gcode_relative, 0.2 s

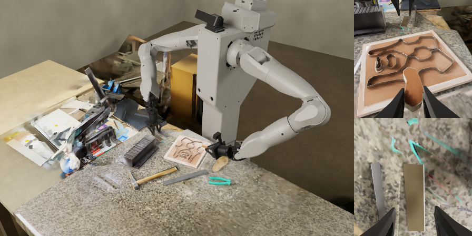R 399 -147 34, -3 18 -98, 99 14 -1, 44. L 269 210 85, 24 -90 -36, -97 -25 -4, 22. Camera 1234 1320 1295, -46 -68 -56, -83 56 0

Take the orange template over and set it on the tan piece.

T1 G91 G1 X0.0 Y0.0 Z0.0 A0.0 B0.0 C0.0 S45.3
T2 G91 G1 X-14.3 Y23.2 Z-6.3 A-1.4 B-0.2 C2.5 S0.0
